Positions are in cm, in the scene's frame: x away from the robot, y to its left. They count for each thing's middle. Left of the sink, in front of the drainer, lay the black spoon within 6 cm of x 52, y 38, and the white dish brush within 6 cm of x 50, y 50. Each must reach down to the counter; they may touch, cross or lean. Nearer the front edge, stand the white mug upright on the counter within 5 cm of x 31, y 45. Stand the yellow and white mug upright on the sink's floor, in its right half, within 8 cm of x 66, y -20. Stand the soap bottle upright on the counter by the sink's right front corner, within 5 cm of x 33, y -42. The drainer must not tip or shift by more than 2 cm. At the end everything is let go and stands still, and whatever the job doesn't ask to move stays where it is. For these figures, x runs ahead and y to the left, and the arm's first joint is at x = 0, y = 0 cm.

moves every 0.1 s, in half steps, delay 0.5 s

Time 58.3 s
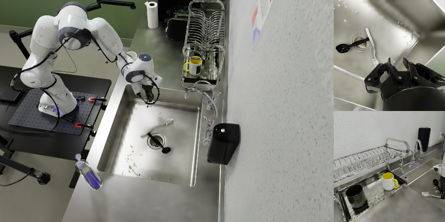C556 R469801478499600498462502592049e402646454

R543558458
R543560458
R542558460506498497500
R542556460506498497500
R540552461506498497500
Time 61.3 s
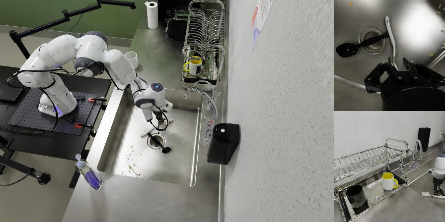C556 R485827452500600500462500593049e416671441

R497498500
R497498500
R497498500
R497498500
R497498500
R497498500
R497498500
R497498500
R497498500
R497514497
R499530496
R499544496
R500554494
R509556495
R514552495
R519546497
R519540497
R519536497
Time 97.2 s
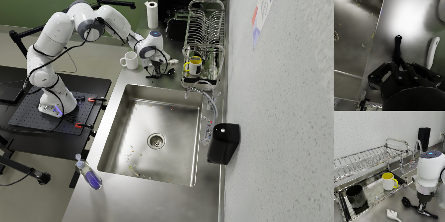C556 R481798528499600499480500598030e405657481

R500494500
R500494500
R500494500
R500494500
R499494499
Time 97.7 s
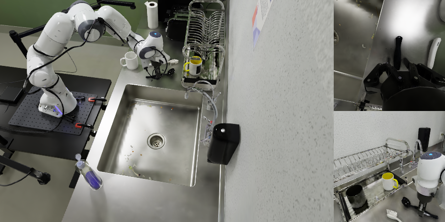C556 R481799528499600499480501598054e405657481

R497496500
R496474498
R496452498
R503420500500500494500
R506394500500502492500
R518398502502504479500
R531410504501506469500
R542434505501508459500
R548454508502508455500
R550466511504508453500
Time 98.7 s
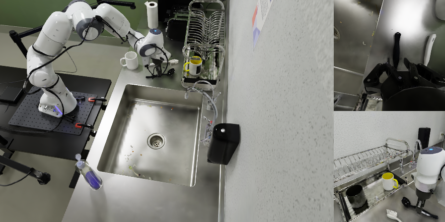C556 R484792529503600500480500598055e403654480

R553468511504508453500
R558466510505508452500
R560466513505508452500
R563470516506508454500
R567474517504508453500
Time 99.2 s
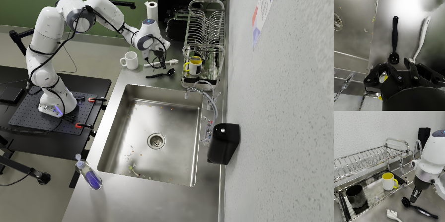C556 R495776532526597501484503599055e396647482

R571478519504506453500
R577478522504506451500
R582478525502504449500
R584480527501504450500
R570490526499502460500
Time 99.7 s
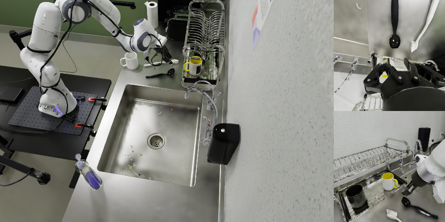C556 R506767534555583502492503600055e389649495

R563496524497502464500
R557498518499502469500
R553496511499502472500
R548498508498500474500
R539504508498500480500
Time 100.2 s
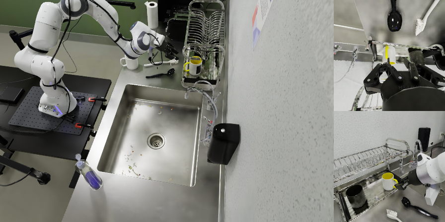C556 R517759536576565501498501600055e380662514

R534506504498500483500
R531506504499500484500
R530504503499500484500
R530504503499500484500
R525506501499500487500
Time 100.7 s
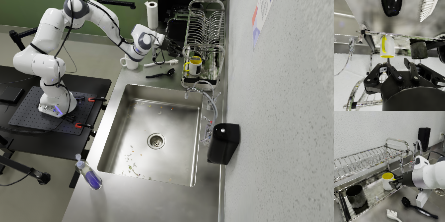C556 R525756539586551499501501600055e375678524

R518512499498498491500
R514514498497498494500
R513514496
R512512495
R510512493
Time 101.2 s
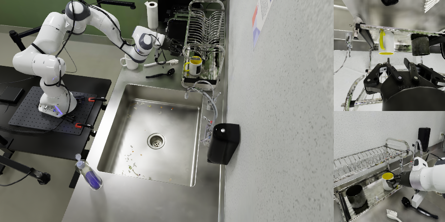C556 R529754541590544498502500600055e374686527

R509512495
R507510496
R506506497
R506502500
R504498499
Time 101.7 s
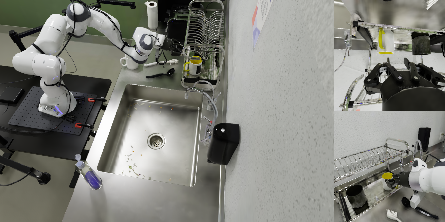C556 R530754541591542498502500600055e374689528

R503496500
hold
hold
hold
hold
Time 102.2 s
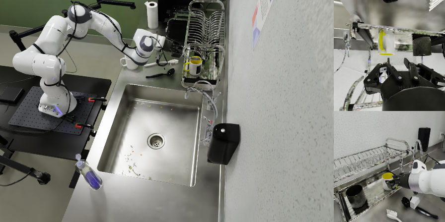C556 R531756540591541499501501600055e374692528

hold
hold
hold
hold
hold
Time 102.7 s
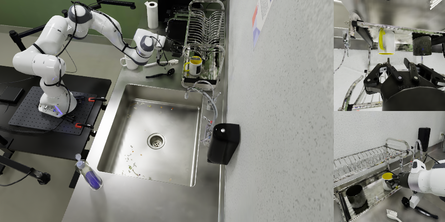C556 R531755540591541499501501600055e375692528

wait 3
R496502498
R497504497
R497504497
R499504496
R499502496
R499500496
hold
hold
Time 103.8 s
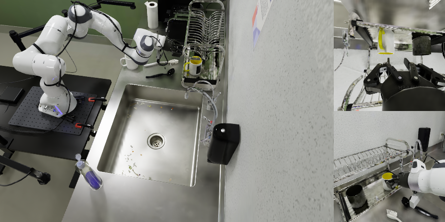C556 R531755541591541499501501600055e375692528

hold
hold
hold
R516508499500500500486
R530516497500500500486
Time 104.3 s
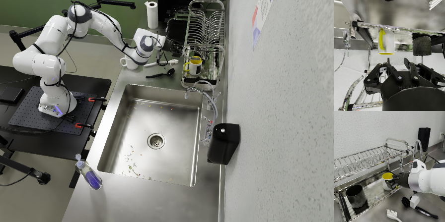C556 R531755540591541499501501600055e375692528

R550524498500500500488
R565528500
R561524504
R561524507
R555528510
R549532512
R543532512
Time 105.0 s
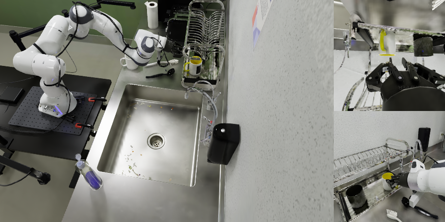C556 R533757539591542499501500600040e378692527

R538532512
R533530510
R532528509
R531528510
R529528508
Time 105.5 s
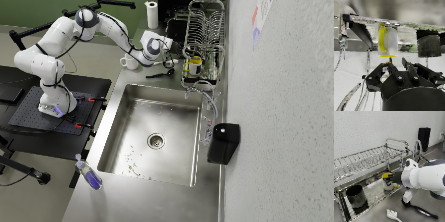C556 R541759538591542499502499600040e385694522

R527528508
R521528508
R515526508
R511524509
R508524509
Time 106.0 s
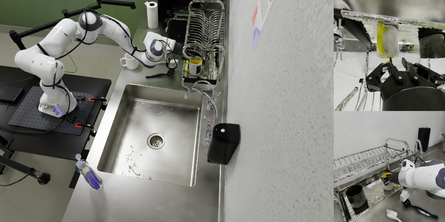C556 R546760538591542499502499600040e389696520

R508524509
R507524507
R507522507
R506514503
R506504500
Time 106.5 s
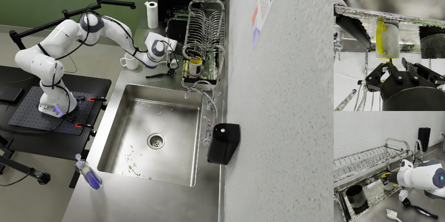C556 R548761538591542499501499600040e391698519

hold
hold
hold
hold
hold
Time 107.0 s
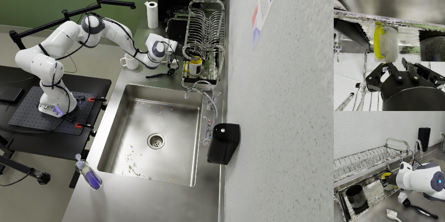C556 R548764539591542499501501600040e392700518

R497500500503502500460
R497500500503502500460
R497500500500502500463
R496502501500500500472
R496502501500500500481
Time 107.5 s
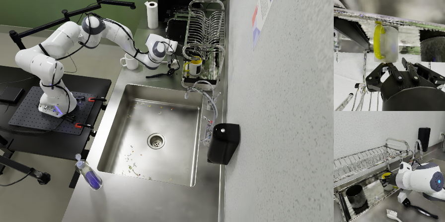C556 R549764539591541499501501600040e392701518

R494506503500500500490
R494506503500500500492
R494506503500500500492
R496506501501500501492
R494506500
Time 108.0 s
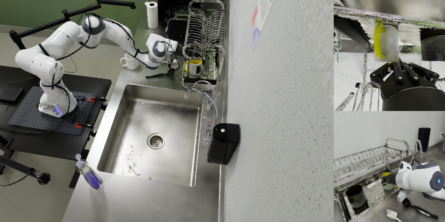C556 R549763539591541498501500600009e392701518

R494506500
R494506500
R494506500
R494488500
R493470501
R492450500
R490430501
R485414498
R482404495
R466412493
R454424491
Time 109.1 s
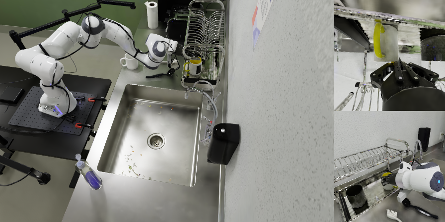C556 R549763539591541499501501600009e392701518

R441438492496498504492
R434446493496496504492
R430450491496496501492
R428450487
R427450485
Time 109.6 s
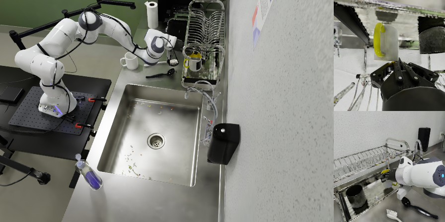C556 R547754540592540498502499600008e389695520

R424452485
R419454485
R414456486
R416460485
R421464485
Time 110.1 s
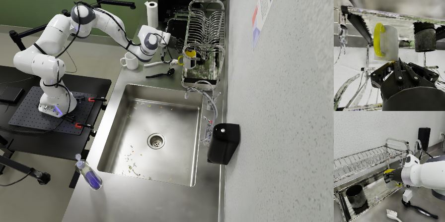C556 R537750541591541498502500600008e380689525

R433468485
R450468486
R460468485
R467468487
R471468489
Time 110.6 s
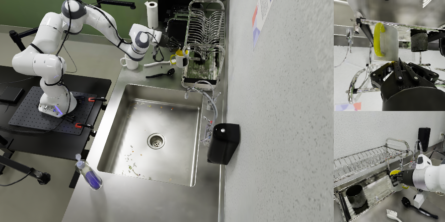C556 R524748542591540498502501600008e368686530

R472470490
R472470493
R472470493
R473470494
R480470493
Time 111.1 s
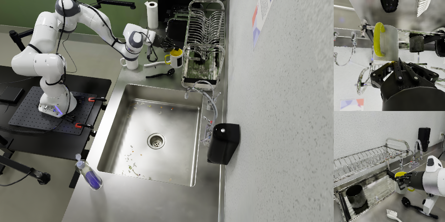C556 R516748541591541497503501600008e360684532

R486470494
R492470494
R495470494
R495470494
R495474494
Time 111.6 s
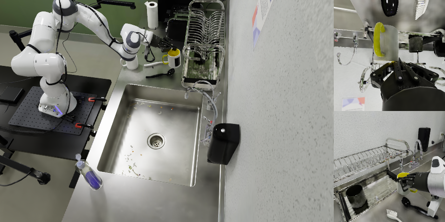C556 R512748540591540497503501600008e357684532

R494482497
R494492500
R497498503
R498504504
R500506503
